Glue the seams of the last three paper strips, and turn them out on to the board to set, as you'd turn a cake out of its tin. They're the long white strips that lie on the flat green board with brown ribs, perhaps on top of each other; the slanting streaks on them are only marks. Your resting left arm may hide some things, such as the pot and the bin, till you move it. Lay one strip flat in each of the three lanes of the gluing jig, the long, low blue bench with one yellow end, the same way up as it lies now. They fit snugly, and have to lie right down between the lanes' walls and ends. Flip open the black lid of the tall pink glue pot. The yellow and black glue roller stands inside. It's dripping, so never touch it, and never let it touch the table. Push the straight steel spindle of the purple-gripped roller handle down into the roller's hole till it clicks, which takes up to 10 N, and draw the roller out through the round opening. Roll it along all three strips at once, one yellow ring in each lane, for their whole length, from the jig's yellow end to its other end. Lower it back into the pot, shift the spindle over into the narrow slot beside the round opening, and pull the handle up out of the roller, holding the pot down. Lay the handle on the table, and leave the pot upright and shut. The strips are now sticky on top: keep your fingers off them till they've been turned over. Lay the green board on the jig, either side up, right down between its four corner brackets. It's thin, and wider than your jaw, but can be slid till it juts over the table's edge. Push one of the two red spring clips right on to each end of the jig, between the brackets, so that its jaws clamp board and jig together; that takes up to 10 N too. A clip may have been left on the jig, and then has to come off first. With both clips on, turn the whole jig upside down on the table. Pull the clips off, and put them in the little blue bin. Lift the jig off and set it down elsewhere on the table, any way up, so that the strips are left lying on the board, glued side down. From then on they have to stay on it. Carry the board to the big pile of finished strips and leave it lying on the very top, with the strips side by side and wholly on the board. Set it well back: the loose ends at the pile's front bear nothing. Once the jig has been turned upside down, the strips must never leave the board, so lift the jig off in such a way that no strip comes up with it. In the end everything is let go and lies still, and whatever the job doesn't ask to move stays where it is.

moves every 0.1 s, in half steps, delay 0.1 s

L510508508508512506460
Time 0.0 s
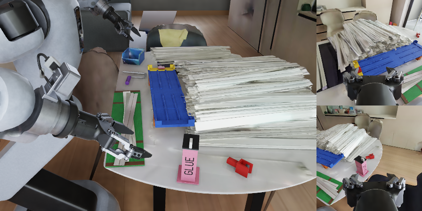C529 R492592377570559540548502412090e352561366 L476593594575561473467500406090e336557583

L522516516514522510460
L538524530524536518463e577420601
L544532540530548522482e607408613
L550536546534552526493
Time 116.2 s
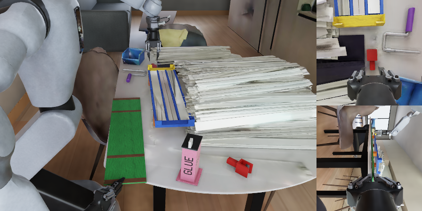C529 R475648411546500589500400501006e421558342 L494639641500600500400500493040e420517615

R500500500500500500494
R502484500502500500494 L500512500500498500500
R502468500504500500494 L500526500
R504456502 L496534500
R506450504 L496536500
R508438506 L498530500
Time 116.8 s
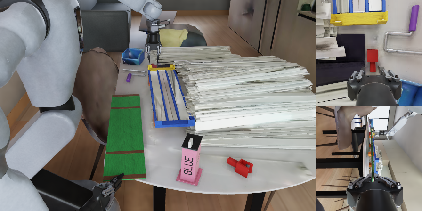C529 R475643411546500589500400500006e420554341 L494644640500600500400500492040e422518614

R508426510 L498524500
R512412516 L500512500
R516406520 L498504500
R528416540
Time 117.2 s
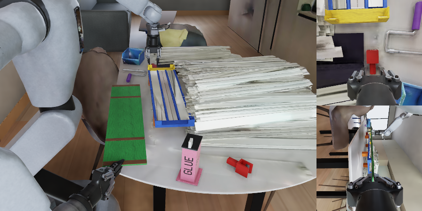C529 R476629412546501589500400501006e417542340 L494648641500600500400500492040e424519614

R537430560
R545452580506500498494
R549474588
R551486592
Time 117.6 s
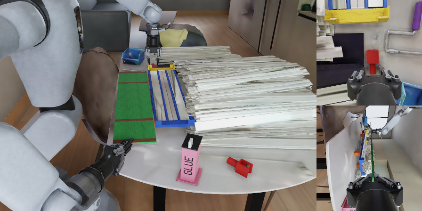C529 R483619424546501589501400500006e415536340 L494648640500600500400500492040e424519614

R553488592
R553488590
R551488590
R551488590
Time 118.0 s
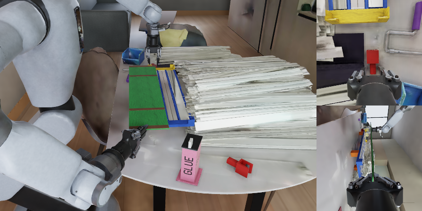C529 R493620442546500589501400500006e419546340 L494647640500600500400500492040e424519614

R551488590e510574510
R553486588504502498494e508580514
R551488586
R545492576
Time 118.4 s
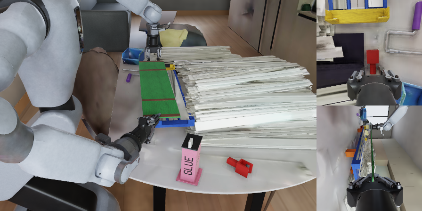C529 R503620460547500589501400500006e422560343 L494647640500600500400500492040e424519614

R541492566
R542506542
R538516528
R532522516
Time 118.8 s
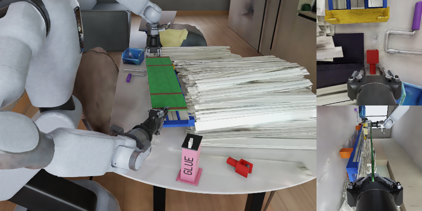C529 R511621472547499588500400499006e427571347 L494647641500600500400500492040e424519614

R524518510e504534516
R514508504e496520508
R506500500
R502496502
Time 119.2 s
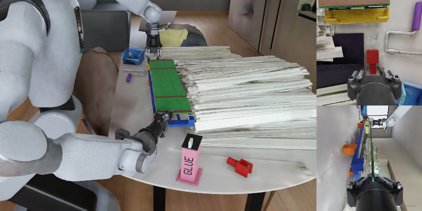C529 R514625474547499588500400499006e428577350 L494647640500600500400500492040e424519614

R502496502
R502494502
R502494502
R502494502
R502494502
R502494502
R502494502
R502496500
R502496500
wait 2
L500500500500498500467
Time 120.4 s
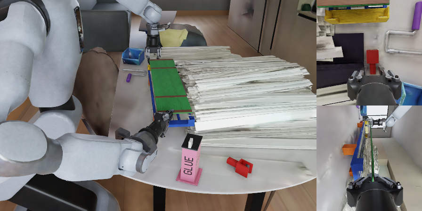C529 R514625474547499588500400499006e428577350 L494647640500600500400500492040e424519614

L500500500500498500467
L500500500500500500478
L500500500498500500489
L500500500498500500489
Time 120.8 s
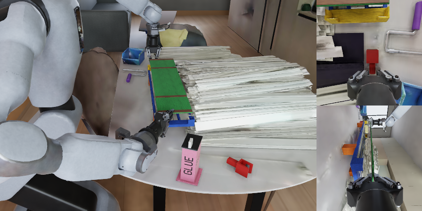C529 R515625474547499588500400498006e428577350 L494648641500600500400500492020e424519614

L502500502500498500489
R500512500496500500494 L504480498
R498522502 L506462496
R498528502494500500494 L530458480
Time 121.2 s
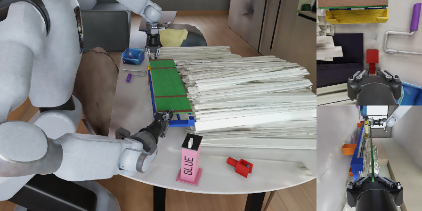C529 R515625474547499588500400499006e428578350 L494645640499600500400499492020e424519614

R498530500 L546466464
R498530498 L550472452
R498528498496500500494 L544480450
R496522496478500512514 L524492452
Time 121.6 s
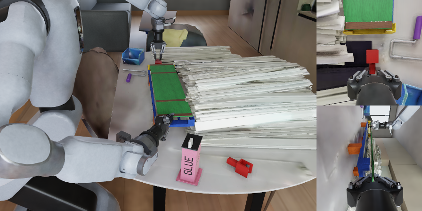C529 R515630474547501588499400501006e429578351 L501639634500600500400500491020e427515612

R496514494462502522512 L512496454
R490498486466500518510 L504500472
R482498480474498514500 L504498488e496504502
R478502466486498506500 L504498498e496506504
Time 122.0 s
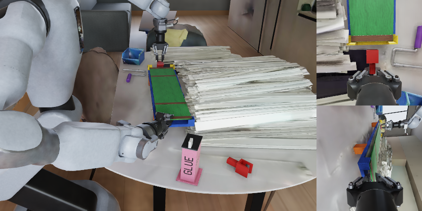C529 R514632472546525585512403522017e428570347 L503638627500600500400500492020e429514611

R476498458 L504498498
R474510456
R474512460
R482512476
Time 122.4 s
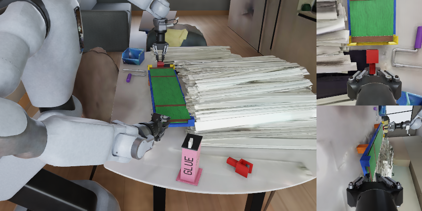C529 R510630465545527585512404525017e425563344 L504638627500600500400500492020e428514612

R490514490
R494512498e490506500
R494512496e490506500
R496510496
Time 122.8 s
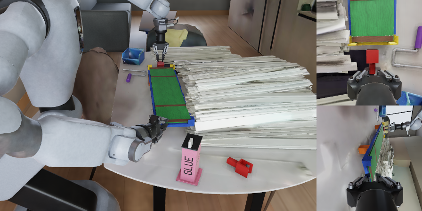C529 R509630463545528585513404525017e423561343 L504638627500600500400500492020e428514612

R496512496
R496512496
R496510496
R498492486496510518500
R500472478494518534500
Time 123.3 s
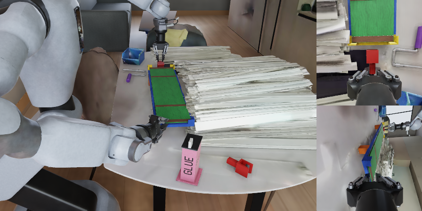C529 R509631463545529584516404525017e422560343 L504638627500600500400500492020e428514612

R510442474498526548514
R518428470501536562514
R538438472507544562510
R552452478513550558500
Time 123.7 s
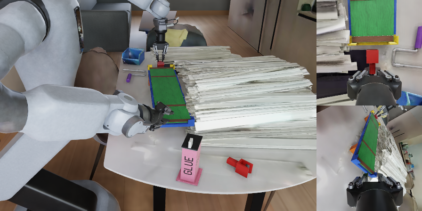C529 R513620457548548573558420514029e421549341 L504638627500600500400500492020e428514612

R562472479517554558500
R568474481519556558500
R572478477521556558500
R574478475521558556500e550576526
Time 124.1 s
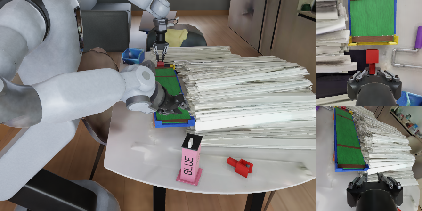C529 R525614453551561560585454474031e426554342 L504638627500600500400500492020e428514612

R570484469523558556500e560520519
R566486469528560554500
R564502449524562554500
R561512439525568560500e554400506
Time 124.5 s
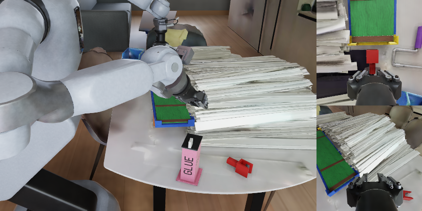C529 R538609450548569554577496437031e437555345 L504638627500600500400500492020e428514612

R563518425529574560500e536438506
R559522423533576558500e524472508
R551530420536574554500
R547532422536572548500
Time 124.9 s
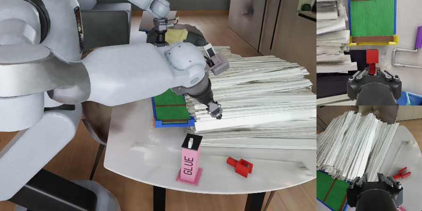C529 R548611439543576549533537413031e444545346 L504638627500600500400500492020e428514612

R539542426534568544500
R531552432534564542500
R521570442532554536500
R514584452530546528500
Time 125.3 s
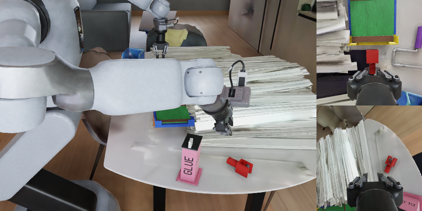C529 R556618426543576549476562425031e445546347 L504638627500600500400500492020e428514612

R498598470524532518500
R490602482518520510500e492544502
R484586492512512508500e492544502
R490562492508508504500
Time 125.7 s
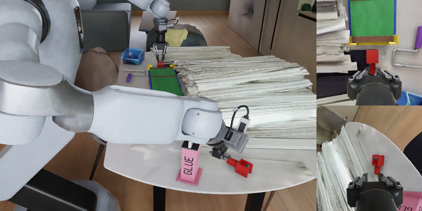C529 R556635422544573552455568443031e444551347 L504638627500600500400500492020e428514612

R498528494504504500500
R498514492
R500506496
R498506496
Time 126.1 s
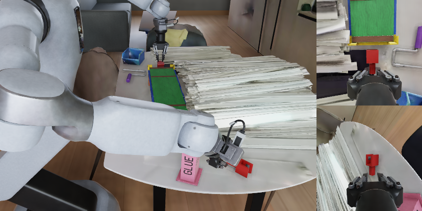C529 R556640422545572553453570446031e444554347 L504638627500600500400500492020e428514612

R498506496
R498506496
R498506496
R498506496
R498506494
R498504496
R498502498
hold
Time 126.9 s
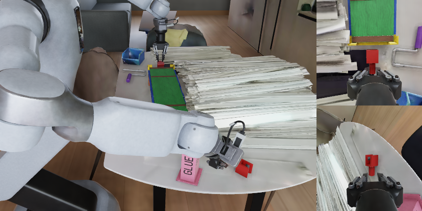C529 R556640421545572553452570446031e444555347 L504638627500600500400500492020e428514612

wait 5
R506508508502500500500
R512516516504502500500
R514524520
R516524518
R516522516e510532512
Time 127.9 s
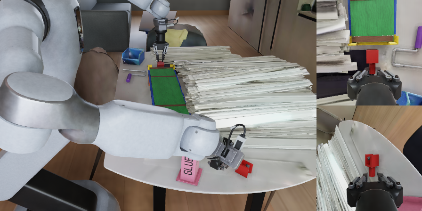C529 R557644424546571554452570448031e446557349 L504638627500600500400500492020e428514612

R514520514e506534512
R510508508
R506500500
R504500496
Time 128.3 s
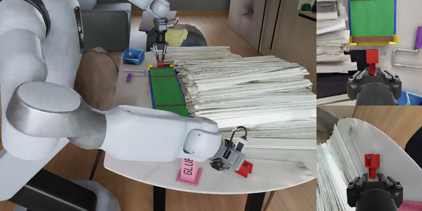C529 R559647427546571554452571448031e448561351 L504638627500600500400500492020e428514612

hold
hold
hold
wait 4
R500500502500500498476
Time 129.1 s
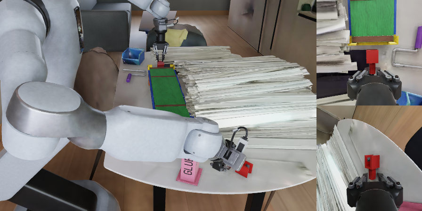C529 R560647426546571554452571448031e448561351 L504638627500600500400500492020e428514612

R500500502500500498476
R498498502500500500484
R498498500500500500485
R500498500500500500485
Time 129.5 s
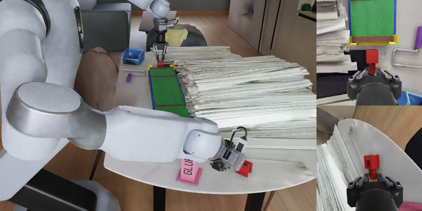C529 R560647427546571554452571448023e448561350 L504638627500600500400500492020e428514612

R500498500500500500485
R500472504
R502444506
R498416516486486484490
R488410524472468472490e480484488
R470422536458452464490e480488490
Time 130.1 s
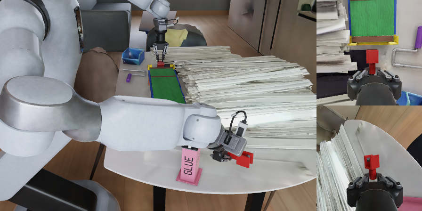C529 R558637427546573551461568438023e446558349 L504638627500600500400500492020e428514612

R466436538450442458490
R458446542448438458490
R460446540448438458490
R452458536444440460490
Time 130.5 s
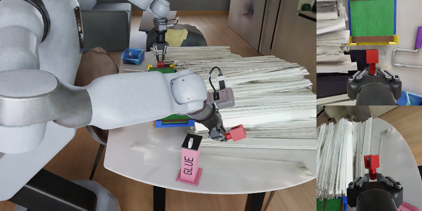C529 R552625433550576542511543410023e443555347 L504638627500600500400500492020e428514612

R450464536442440461490
R444476535440438465490
R444482533440440467490
R438494527436442471490
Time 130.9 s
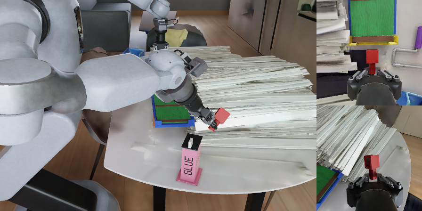C529 R543619438555578530556493417023e444548347 L504638627500600500400500492020e428514612

R434502521430444471490
R428512515424442471490e579340561
R422520513420442471490e603328601
R426530509426448475490e615356633
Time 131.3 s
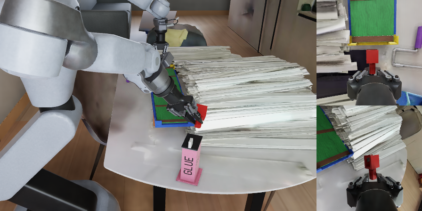C529 R532620442563576515574447458023e457524355 L504638627500600500400500492020e428514612

R430540511436454481490
R450556512460472490490
R460570514478484496490e581524597
R476566508490494500490e561530575
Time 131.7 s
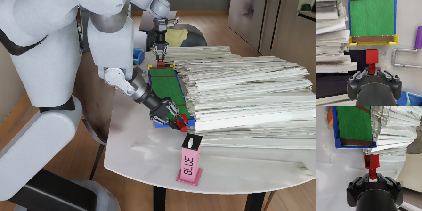C529 R521628445571570505570429502023e478509379 L504638627500600500400500492020e428514612

R484556508
R494532502
R496512498e508502514
Re502492510
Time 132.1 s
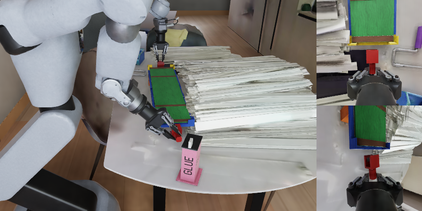C529 R518637447570571504571430506023e486514389 L504638627500600500400500492020e428514612

hold
hold
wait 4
R498504510502504500490 L498500490
R496506520502508500490 L498500480
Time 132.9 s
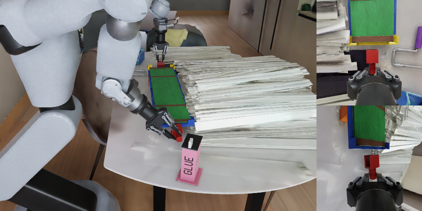C529 R519637446571571503571429505023e486513391 L504638627500600500400500491020e428514612

R496504530502506500490e523498556 L498500476
R498502530502504500490e523482568 L498500478
R504496526 L500500478
R504498522 L500500478
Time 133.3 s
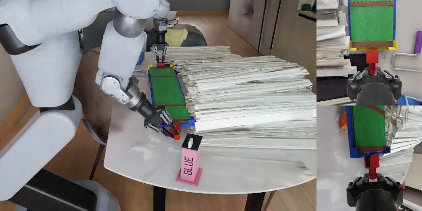C529 R517638451570571501571430501023e490513400 L504638622500600500400500491020e428514612

R502498526e509482556 L500500478
R500500524e509476566 L502500476
R504496524 L504500476
R504496524 L504498476
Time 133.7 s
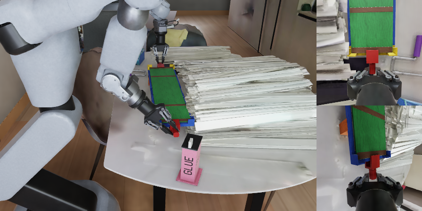C529 R517638455570571501571430501022e492511409 L504638619500600500400500491020e428513612

R504496530 L502500474
R502496534e506498530 L502500468
R502498520e502496522 L502500480
R502496514 L502500486
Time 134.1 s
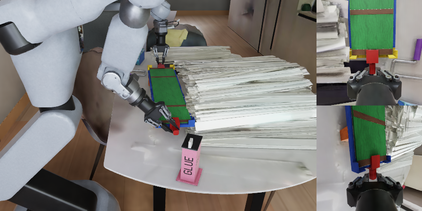C529 R517638458570571500571430501022e493511413 L504638616500600501400500491020e428513611

R502496510 L502500492
R502496508 L502500492
R502496508 L502500494
R502496510 L502500494
R502496510 L500500496
R502496508 L500500496
R502496508 L500500496
R502496510 L500500496
R502496508
R502496508
R502496510
R502496510
R502496508
R502496508
R502496510
R502496510
R502496508
R502496508
R502496510
R502496510
R502496510
R502496510
R502496510
R502498508502498498520
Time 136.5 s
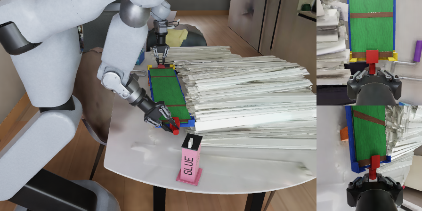C529 R517638459570571500571430501022e493511414 L504638614500600500400500492020e428513611

R502498508502498498520
R500500504502500500516
R498504498500500502505 L502498504
R498502498 L502498504
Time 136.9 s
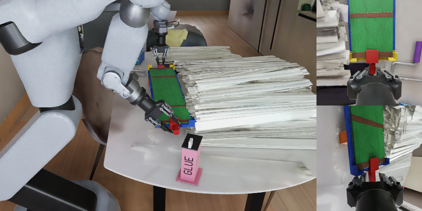C529 R517638460571571502571429501040e493510414 L504638614500600499400500492020e428513611

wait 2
R500502496
R500502496
R498502494504494510500
R496502492508488520500
R498498482512484530500
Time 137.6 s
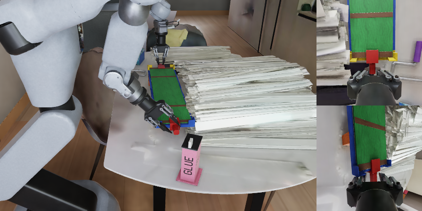C529 R516638461566574507575433502041e490507410 L504638614500600499400500492020e428513611

R496500482516478538500e433416423
R508496478522482540500e431434421
R512496480526486542500
R512498482528490544500
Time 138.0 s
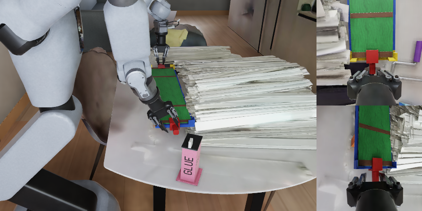C529 R514639461539588528590458507041e479495395 L504638614500600500400500492020e428513611

R514500484528492544500
R514500486528496542500e495548442
R514504486528498540500e504564446
R514504492522500528500
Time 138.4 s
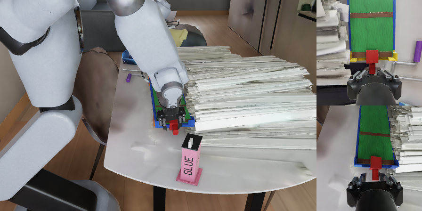C529 R513638460506587549599489509041e475499383 L504638614500600500400500492020e428513611

R516504492514502518500
R506502498506502510500
R506504496
hold
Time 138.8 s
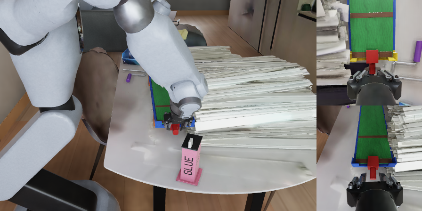C529 R515638460496582557600499508041e476505380 L504638614500600500400500492020e428513611

R498504496
R498504496
R498504496
R498504496
R498504496
R498502496
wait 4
Re492518478
Re484538456
R500498506e480548448
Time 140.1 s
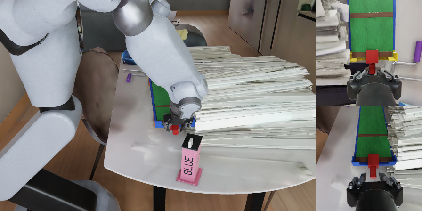C529 R515639458496583556600500507041e475508377 L504638614500600500400500492020e428513611

R502496510e480552452
R502496508e480554456
R502496508e478554458
R502496506e478558462
